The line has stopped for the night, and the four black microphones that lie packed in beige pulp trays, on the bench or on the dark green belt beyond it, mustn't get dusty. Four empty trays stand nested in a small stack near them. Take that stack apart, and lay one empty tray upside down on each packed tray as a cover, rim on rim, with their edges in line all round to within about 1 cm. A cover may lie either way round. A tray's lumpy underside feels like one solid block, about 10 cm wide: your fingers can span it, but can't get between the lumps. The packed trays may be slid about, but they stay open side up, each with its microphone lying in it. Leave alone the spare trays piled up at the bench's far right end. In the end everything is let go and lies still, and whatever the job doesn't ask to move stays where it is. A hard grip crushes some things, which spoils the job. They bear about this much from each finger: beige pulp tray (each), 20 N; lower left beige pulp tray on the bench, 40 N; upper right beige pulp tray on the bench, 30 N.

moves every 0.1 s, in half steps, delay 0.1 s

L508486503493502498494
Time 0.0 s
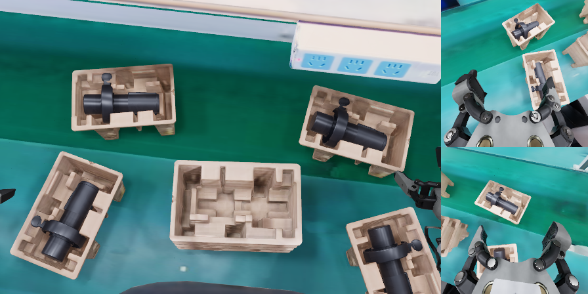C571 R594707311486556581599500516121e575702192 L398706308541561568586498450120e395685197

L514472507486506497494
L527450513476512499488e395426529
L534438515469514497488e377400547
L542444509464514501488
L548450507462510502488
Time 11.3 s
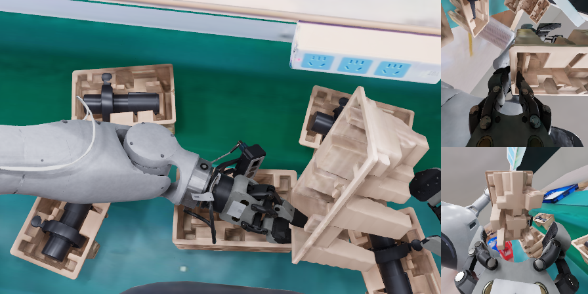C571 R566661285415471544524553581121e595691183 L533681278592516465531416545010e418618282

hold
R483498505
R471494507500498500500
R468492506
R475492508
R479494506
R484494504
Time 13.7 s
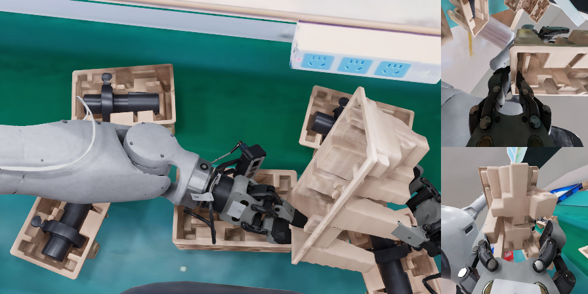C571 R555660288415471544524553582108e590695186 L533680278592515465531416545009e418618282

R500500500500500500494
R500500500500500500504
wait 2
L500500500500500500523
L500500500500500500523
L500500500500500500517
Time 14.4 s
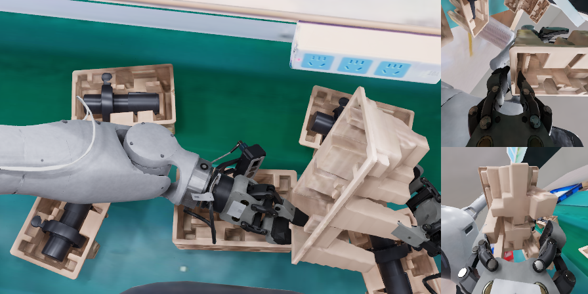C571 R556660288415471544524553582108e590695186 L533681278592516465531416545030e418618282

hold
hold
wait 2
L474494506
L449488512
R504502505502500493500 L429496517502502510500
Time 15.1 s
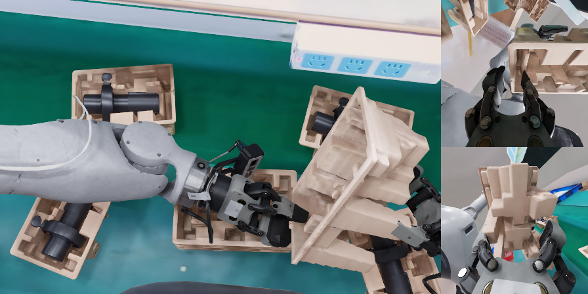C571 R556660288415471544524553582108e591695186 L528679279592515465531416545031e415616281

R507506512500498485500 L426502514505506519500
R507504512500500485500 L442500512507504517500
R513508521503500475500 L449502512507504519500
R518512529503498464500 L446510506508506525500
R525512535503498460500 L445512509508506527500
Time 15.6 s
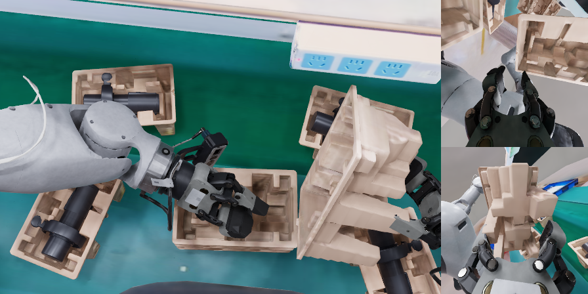C571 R557663292410487542532547582108e596691191 L514680282586533462547421539031e408607276

R523512536505498457500 L445514509508508527500
R523516536505498457500e560448537 L450520509510508526500
R523516536505498459500e560442532 L453522512511506528500
R525524535503498458500 L459528510511506528500
R525524535503498458500 L461530511511508528500
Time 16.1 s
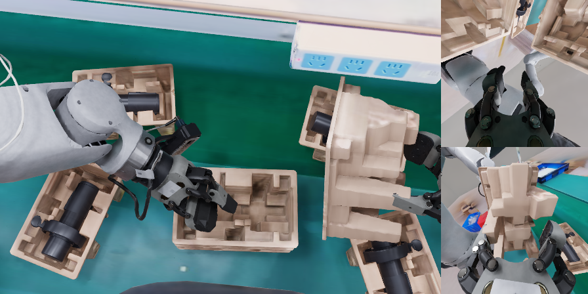C571 R562668301411519541544530584108e608681201 L502685284573555460567432529031e409598272

R525524537503498458500 L465534510511508528500
R525524537503498460500e537448533 L468534511510506526500
R525528537505498459500e535446529 L470536510510506526500
R529538536503498458500 L470536512513506527500
R528542538503498458500 L475536512513506527500
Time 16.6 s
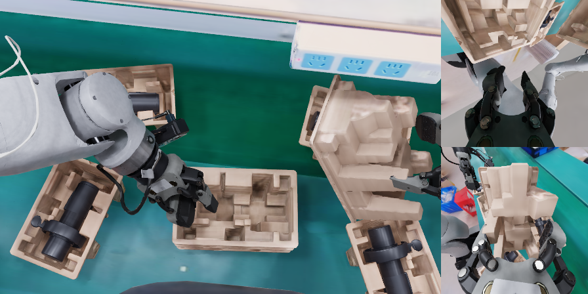C571 R569678310424552540551509586108e615671211 L494694287554576464584449517031e415593272

R524542540503498460500e508472538 L477534511513508527500e527492502
R520546539502496462500e507472538 L477532511513508527500e527494504
R526554539501496459500 L481528512512506525500
R517530526501498476500 L489518504506504515500
R506530526501496480500 L489514504508504514500
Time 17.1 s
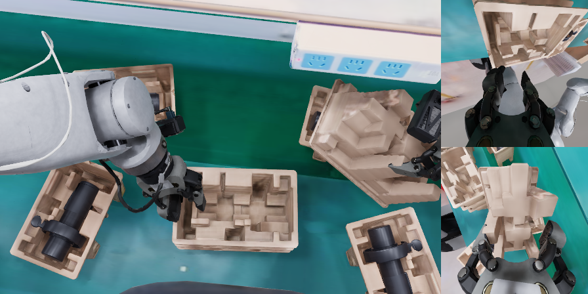C571 R574690318442572538549493587108e615667219 L489701289536588469593465509031e423590272

R515548533499496470500e497482531 L482520509510504520500
R507540528497496477500e505476524 L487516505508504516500
R510540526499496477500 L485514506508504516500
R518550536499496470500 L481514507510506520500
R505546528497496477500 L484512504508506516500
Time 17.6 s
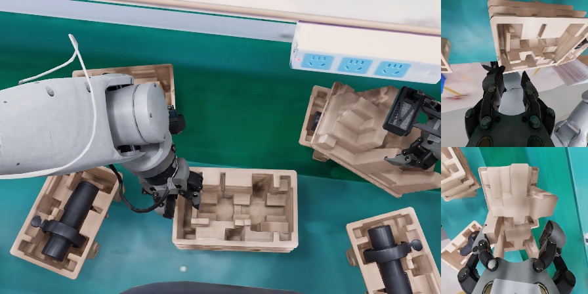C571 R578702325458584536543484589108e613666226 L486704291522594475597478504031e428588272

R495540536496496478500e483484545 L485510506509504518500
R497544542493494472500e481476555 L481512507510504520500
R499536535493494477500 L487508505508504516500
R487516533493494481500 L488508503506504515500
R484508534491496482500 L488510503505504513500
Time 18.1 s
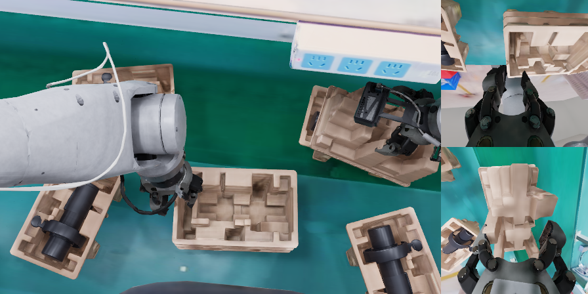C571 R578712333475592529536481591108e607663237 L483706292508598481600492500031e435586271

R477502535492494486500e476464553 L491510504506504510500
R481500529496494489500e485458543 L491506506506502509500
R494498522496498489500 L493506503503502507500
R494498517496498491500 L494506502
R491500514496498495500 L496508501501500504500
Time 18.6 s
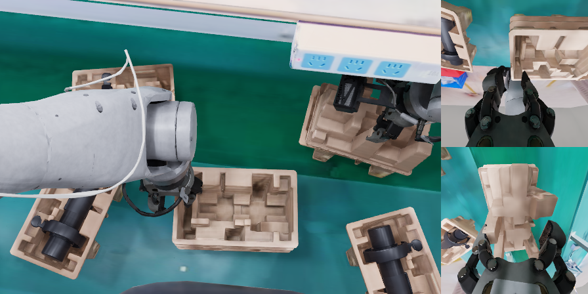C571 R574713339484596522530483594108e601657247 L482708293501599485600498497031e438586271

R490500513e495470519 L496510500
R491500510497500497500e498464518 L495510498
R502498510497498493500 L496510500501500502500
R500498511498498494500 L496510500
R497500508 L495506498
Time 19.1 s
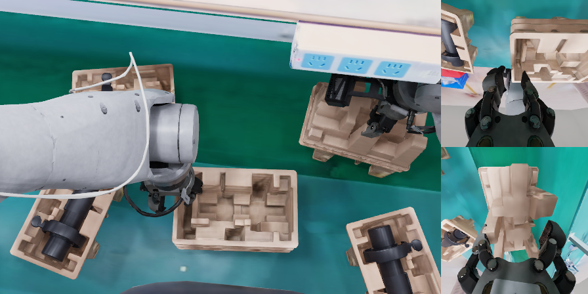C571 R572713341486597520529485595108e599653251 L482709293500599486600499497031e439586271

R500498504e500486504 L495504498
R501498502e505486502 L497504497
R505496502 L497504497
R504498500 L497504497
R503498501 L497502499
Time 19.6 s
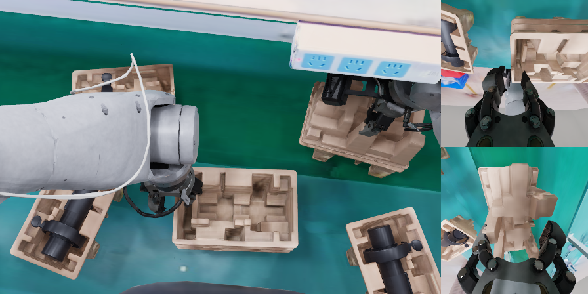C571 R571713341486597520528485595108e599652252 L481710293500599485600499497031e439587271

hold
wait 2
R500508500 L500514500
R500514500498502501500 L500526500
R500516500 L499530498
R497516499e498486505 L500524500
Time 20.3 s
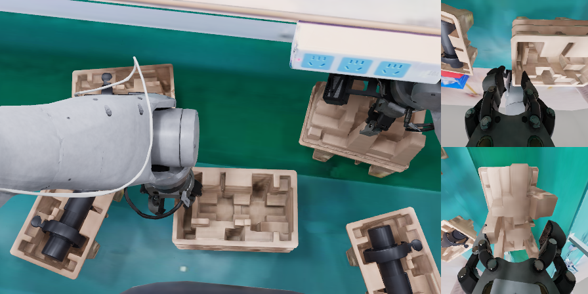C571 R572715341486597519530486594108e599651252 L481714293500599485600500497031e440589273

R496514500e500482506 L500518500
R504508500 L501514502
R503504501 L501512502
R501506502 L503512501
R500508500498500501500 L502512499
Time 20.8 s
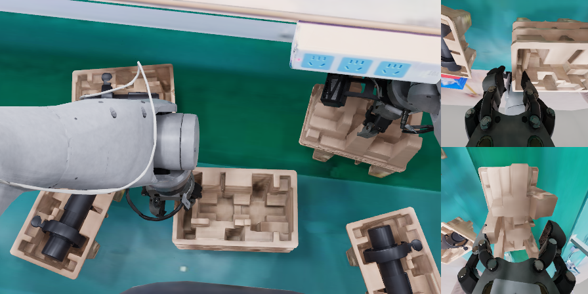C571 R572717342486597519530486594108e599650253 L481717293500599485600500497031e441592274

R497508499 L502512499
R495506498e498488505 L501506502
R495504498e500486504
R497504499
R497504499
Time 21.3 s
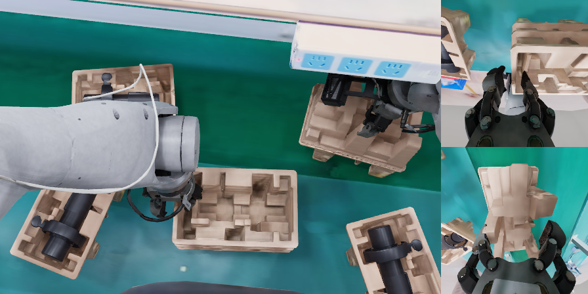C571 R572718342486597519530486594108e598648253 L481719293500599485600500498031e441593275

R497504497
R497504497
R497504499
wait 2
R497502497500500500514 L500500500500502500494
R497502497502498499513 L500500500500502500494
R499474498502498499510 L500500500500500500488
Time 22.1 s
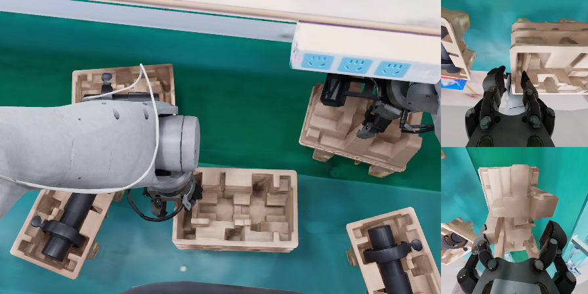C571 R571718341485597518529487595119e599648253 L481719293500599485600500497025e441593275

R505444502 L500500500500500500488
R501450497505500502500 L500500500500500500488
R500472489507500508500 L500500500500500500490
R500486468507502517500e548488457 L500500500500500500493
R499486453505504524500e559490442
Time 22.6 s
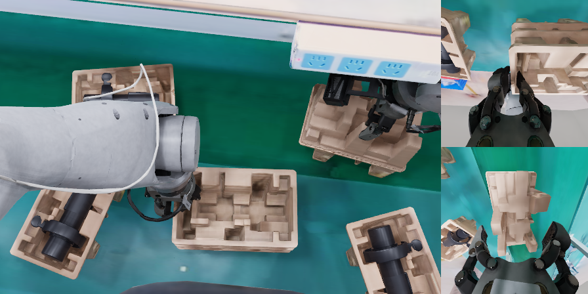C571 R569711338479595521530486594120e604646248 L481719293500599485600500497010e441593275

R502480445505504524500
R499476444506504526500
R495472444505504528500 L499492498
R493470445505504528500 L500482494
R489464446502506527500 L500458496
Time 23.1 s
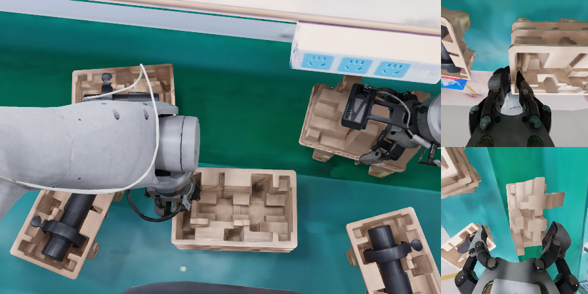C571 R566704323455586525536491593120e617645232 L481716292499599485600500497010e440590273

R488462447502506527500 L504440499
R489464457503504523500 L503426503
R492472464500504517500 L503424503
R490472470500504517500 L503422503
R495480481500502511500 L503446503
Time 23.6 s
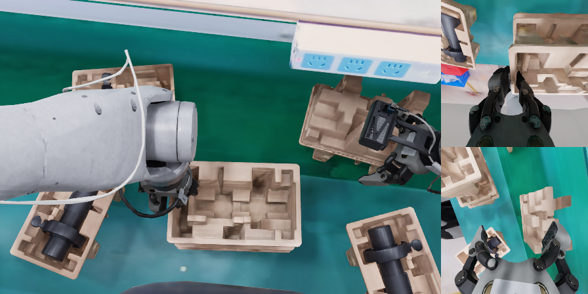C571 R563697314442577527539497592120e622644222 L481701292499599484600500497010e436583268

R492474475500502515500 L506466504500498489500e462492491
R480462465499504524500 L504478500495494481500e444502501
R477456459498504527500 L504498500488490470500
R478458461497504525500 L504522500487488467500
R477458464497504525500 L497532499484486465500
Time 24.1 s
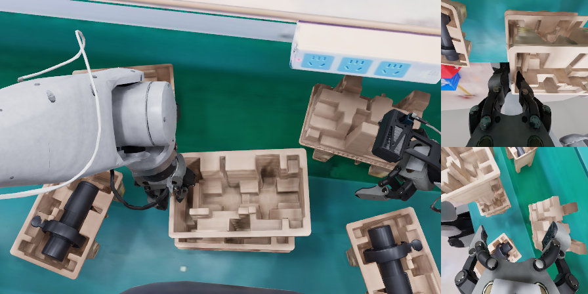C571 R557689306428565527541508591120e625642214 L482698293519596480598481503010e426584268

R476460466496506527500 L499528498484488465500
R476460471496506527500 L498524501484488465500
R474462472495504526500 L498520501483488464500
R473464474495504526500 L497514499483488464500
R473466474495504526500 L497512497484488465500
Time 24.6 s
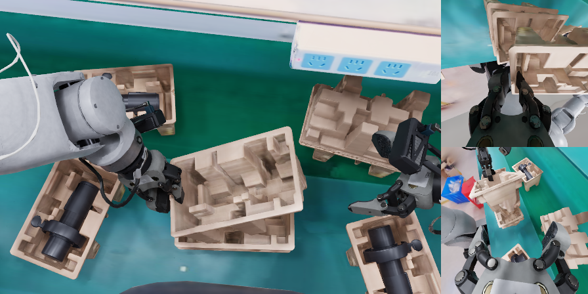C571 R550679299416546527540521589120e626641207 L483703293550581471586452516010e411596271

R473470476493504526500 L499504496484488465500
R471470477493504526500 L500498494483490464500e445560498
R470472479493504526500 L503490492483490464500e449558496
R469472480493502526500 L507486491483490464500
R469474482492502524500 L513478489483492464500
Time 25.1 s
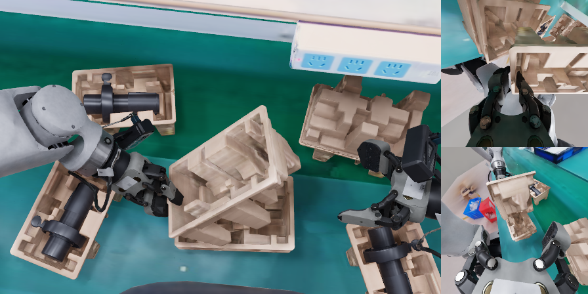C571 R543671294408526528536536586120e627641203 L484701291575557466566431531010e399609272

R467474483493502526500 L516474485483492464500
R468474485493504526500 L520468481483492464500
R468476485491504527500 L523466478483494464500
R468476485491502527500 L531462475485494463500
R469478487492502524500 L532462472484494465500
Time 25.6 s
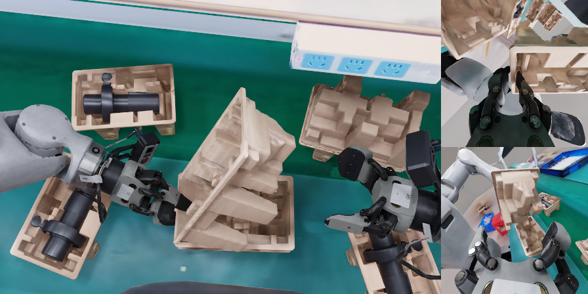C571 R534663291405503530527550582120e627641202 L490692285591522466536419545010e394619271

R478486489495500515500 L520474479489498478500
R482490492497500510500 L518478484493498481500
R481488495498502512500 L521474487492498480500e514506509
R478490494496500512500 L520478481491498482500e519504514
R482494492497500510500 L516486481493500488500
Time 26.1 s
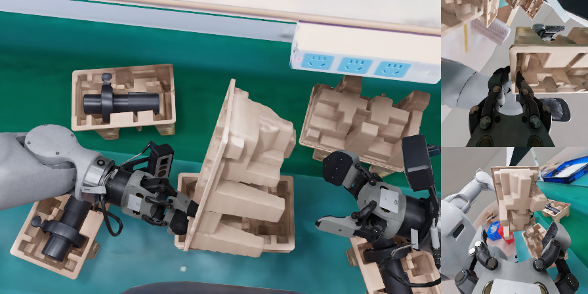C571 R530661289405494531523555580120e626642203 L495687282594505466523417552010e395623272

R488492496498500507500 L510488487496500491500
R490496496 L510488492496500491500
R491496499 L510488492496500491500e517496510
R491496499499500503500 L510490492497500493500e522492513
R491496499 L509492490498500494500
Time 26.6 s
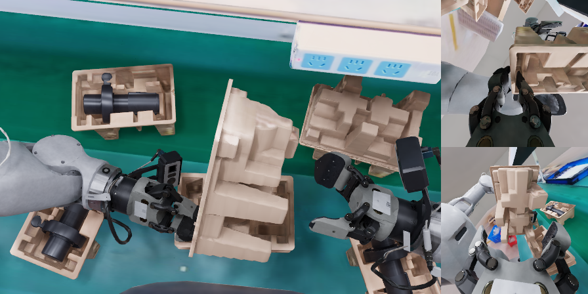C571 R528660289405491531521556580120e626643204 L497684280594496467516418555010e397624274

R490498497 L508490493498500494500
R490496497 L508490493497500493500
R493498498 L507492495
R496498500e499510498 L505496496e514492507
Re499510496 L504496499e514488507
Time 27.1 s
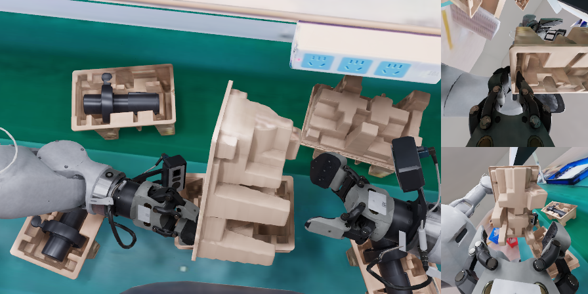C571 R527660289405490531520557580120e626644204 L498683279594492468512418556010e399624275

hold
hold
hold
hold
hold
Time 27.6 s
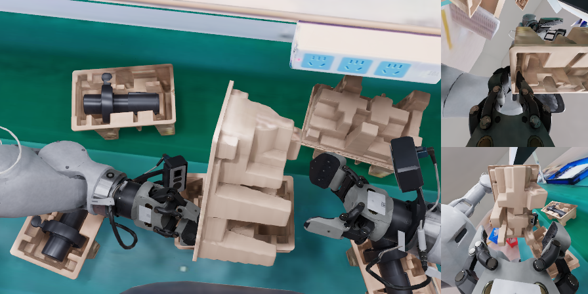C571 R527659289405490531520557580120e626645204 L498683278594492467512418556010e400623276

hold
hold
hold
R484502502501500502500
R472502505
R466502501
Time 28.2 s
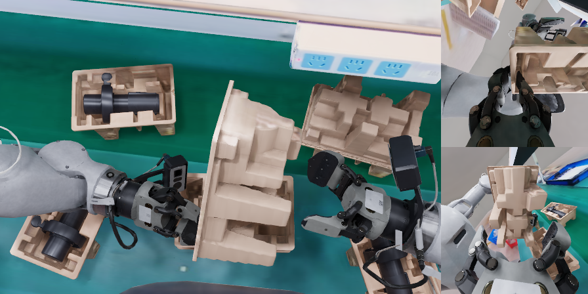C571 R524660290406490531520557580120e626646205 L498683278594492467512418556010e400623276

R472502500499500503500
R478502500
R483504500
R486504501
R486504501
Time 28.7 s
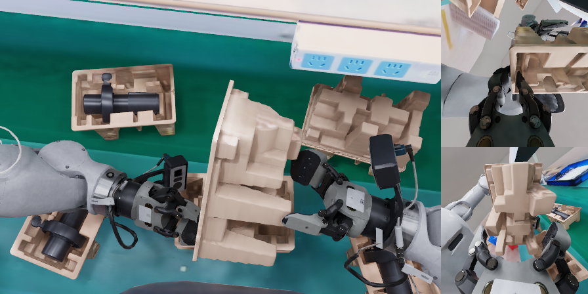C571 R519660290406489532520557579120e625648208 L498682278594492467512418556010e400623276

R486504501
R485502500501500502500
R491502499
R495502498
hold
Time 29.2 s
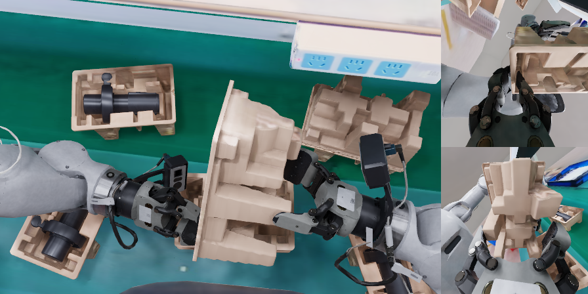C571 R517660291406488532520557580120e624650210 L499682278594492467512418556010e400623276

hold
R500502500500498500494
R500502500500498500494
R500502500500500500488
R500500500500500500488
R500500500500500500488
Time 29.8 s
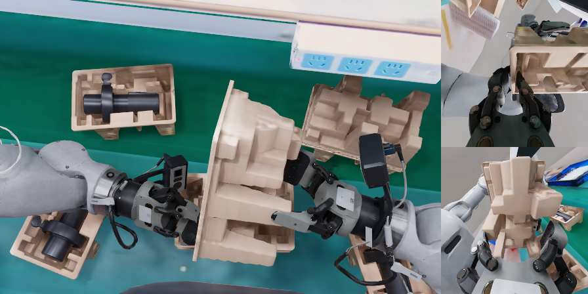C571 R517660291406488532519557580109e624650210 L498682278594492467512418556010e400623276

R502500499500500500488
R502500499500500500494
R500500500500500500494
R500500500500500500494
R500500500500500500504
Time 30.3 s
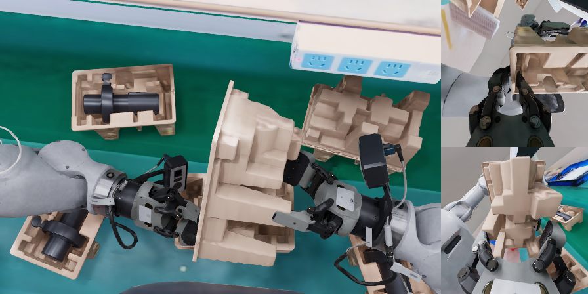C571 R517660291406488531519557580109e624650210 L498682278594492467512418556010e400623276

hold
hold
L500500500500500500523
L500500500500500500523
L500500500500500500517
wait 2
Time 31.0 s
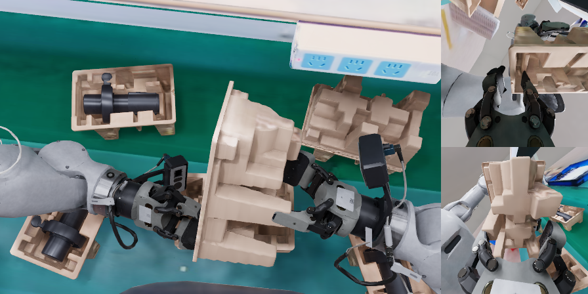C571 R517660291406488531519557580109e624650210 L499682278594492467512418556031e399623275

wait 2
L472500507
L447500512
R513510499497502493500 L435508515501496502500
R525518499494504485500 L440510511
R543530500488506475500 L464508506
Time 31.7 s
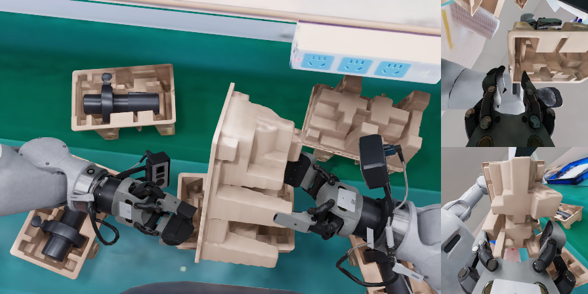C571 R520663290406496533524559577109e625647207 L487683280594492468512418556031e396623273

R554538500486508469500 L487504505
R560538500484510465500
R559536498484510465500
R559534498487508467500
R561536497485508467500
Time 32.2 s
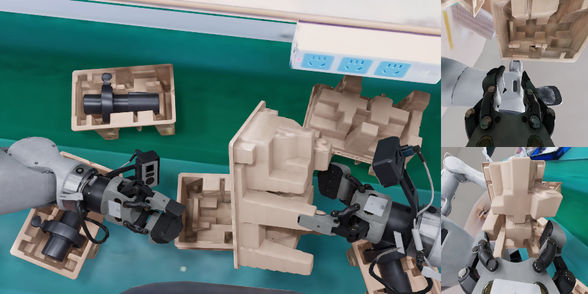C571 R533673290411526537545559567109e627640199 L487683281595492468512418556031e394623272

R559536496485510467500
R557534492485510467500
R556534489485508467500
R556532491487508467500
R558532488486508465500
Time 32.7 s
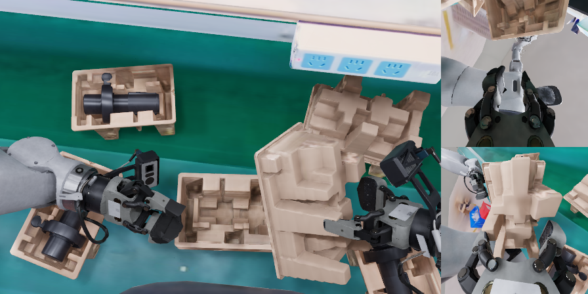C571 R547684287426556537566551554109e627636193 L486683281595492468512418556031e394623272

R556532484484510465500
R557534480485510467500
R556534478485508467500
R557534475485508467500
R556532473487508467500
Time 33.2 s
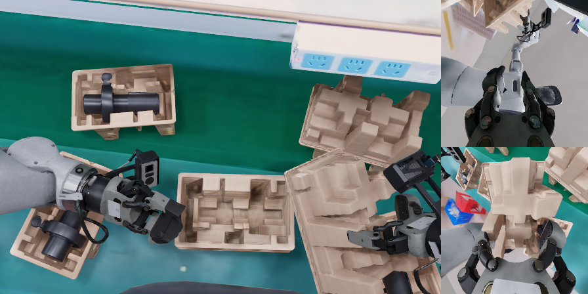C571 R563694281453582531585533540109e627635191 L486683281595492468512418556031e394623272

R557534469487510467500
R554534468485510467500
R532520479490504480500
R531520479491504482500
R543528472489506477500
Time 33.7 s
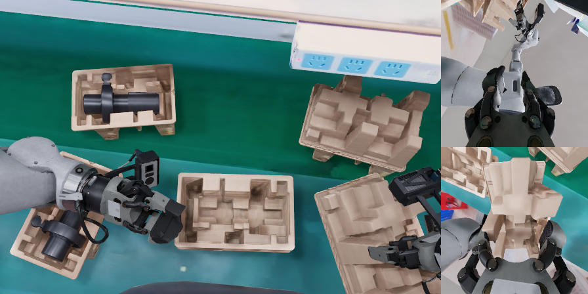C571 R574701275473593525593518533109e627634190 L486683281595492468512418556031e394623272

R534524476490506480500 Le506492504
R527522476492504484500 Le506492504
R528520478492504484500
R525520477492504484500
R519516482493504488500
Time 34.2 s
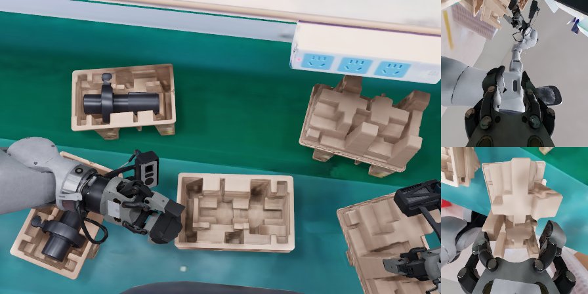C571 R583706270491598519596504527109e627634190 L486683281595492468512418556031e395623272

R512514487494502491500
R511512489495502493500
R507512491
R506512493497500497500
R506512493498500494500
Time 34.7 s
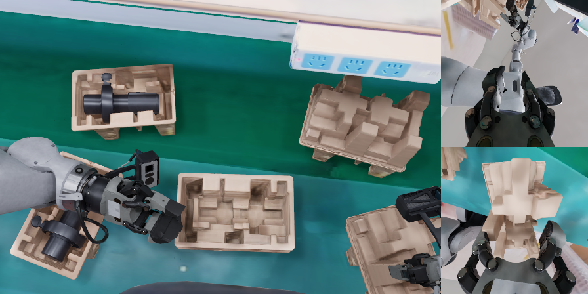C571 R585708268496599516597500526109e627635190 L486683281595492468512418556031e395622272

R506512493
R503512492497502497500
R504508494
R501504497
hold
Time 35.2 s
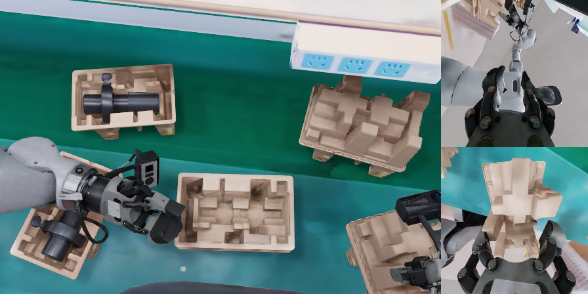C571 R587710267499599515597498525109e627635191 L486683281595492468512418556031e395622272

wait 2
R500510500
R500514500
R499516498
R499514498
R498514501
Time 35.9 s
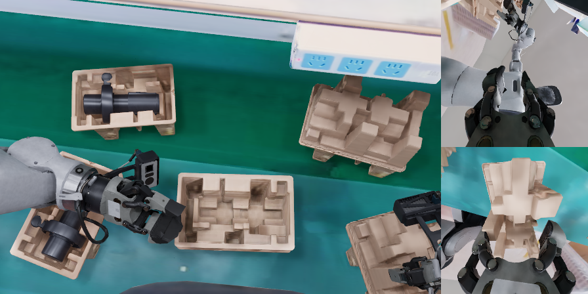C571 R587713266499599515597498525109e627635191 L486683281595492468512418556031e395622272

R498514501
R498512501
R500506500
hold
hold
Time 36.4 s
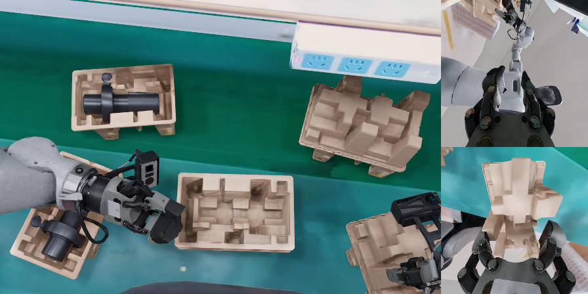C571 R587715267499599515597497524109e627636192 L486683281595492468512418556031e395622272

hold
R499502498499500498514
R499502498499500498513
R497466499500498500510
R497430499
R507430502501500504500
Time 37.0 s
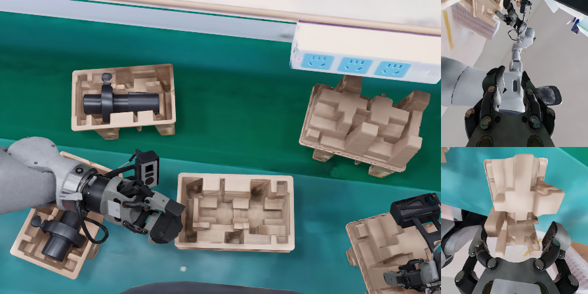C571 R586708266498599513597499526121e627635190 L486683281595492468512418556031e395622272

R511452496500500506500
R514464486498500507500
R511466485498500507500
R510478492
R508490499
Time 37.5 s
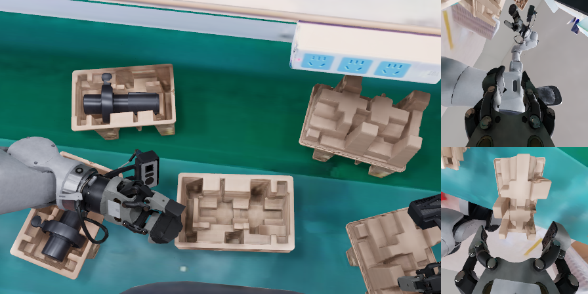C571 R587701263492599512596505526121e626632186 L486683281595492468512418556031e395622272

R503496501
R503496501
R503496501
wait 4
R474500493496500501494
R448498488493500505494
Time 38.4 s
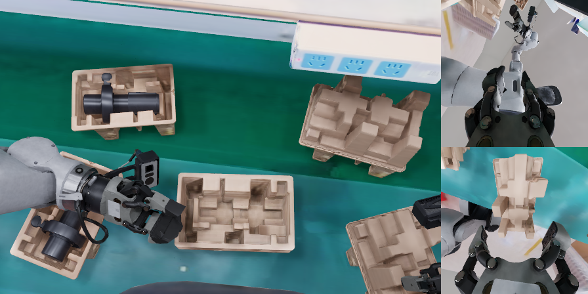C571 R587700262493599511597504525119e626633187 L486683281595492468512418556031e395622272

R427498488492498507488
R423498490493498509488
R418498489491496510488
R443498492494496507488
R442496495496496506488
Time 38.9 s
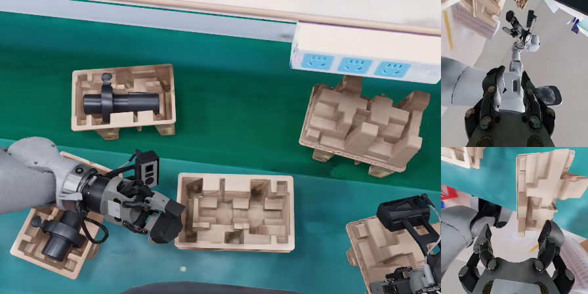C571 R570700259486599504596513525100e627637196 L486683281595492468512418556031e395622272

R434494492494498507488
R420492489491496510488
R444494494494496507488
R444492499496498506488
R434490500494500507488
